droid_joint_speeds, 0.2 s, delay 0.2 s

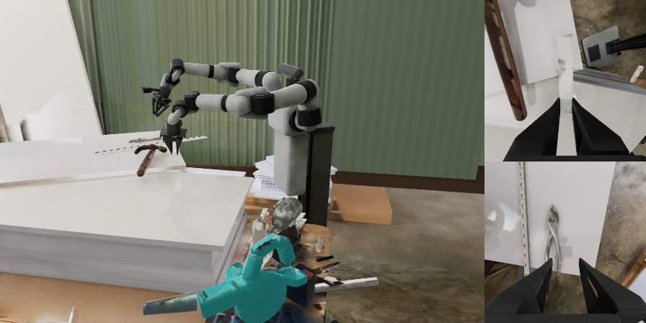R joints -68 70 -40 -77 50 70 -37, 483 -484 340, 43 4 -90, 11 -99 1, 44. L joints -86 23 -67 -84 10 31 -80, 493 -16 289, -2 -14 -99, -94 34 -3, 18. Camera 826 1701 880, -32 -88 -34, -94 34 0

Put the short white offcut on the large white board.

[0.00, 0.00, 0.00, 0.00, 0.00, 0.00, 0.00, 0.50, 0.05, -0.40, 0.10, 0.50, -0.21, -0.01, -0.08, 1.00]
